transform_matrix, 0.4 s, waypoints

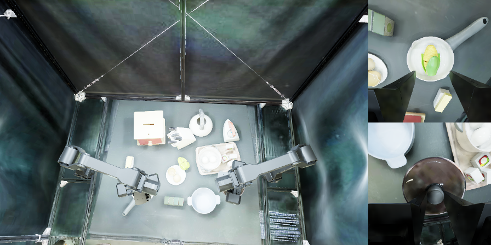R -65 -260 114, 1 0 -100, 97 -23 1, 24. L -85 170 99, 1 2 -100, -28 96 1, 56. Camera -262 -34 1329, 38 1 -92, 2 -100 0
right matrix: 0.226 0.974 0.014 -0.065 0.974 -0.226 -0.005 -0.260 -0.001 0.015 -1.000 0.114; gripper: 0.024
left matrix: -0.960 -0.279 0.005 -0.085 -0.279 0.960 0.017 0.170 -0.010 0.014 -1.000 0.099; gripper: 0.056

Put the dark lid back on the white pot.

right matrix: 0.226 0.974 0.019 0.029 0.974 -0.226 0.001 -0.191 0.006 0.019 -1.000 0.109; gripper: 0.017
left matrix: -0.960 -0.279 0.005 -0.085 -0.279 0.960 0.017 0.170 -0.010 0.015 -1.000 0.099; gripper: 0.055
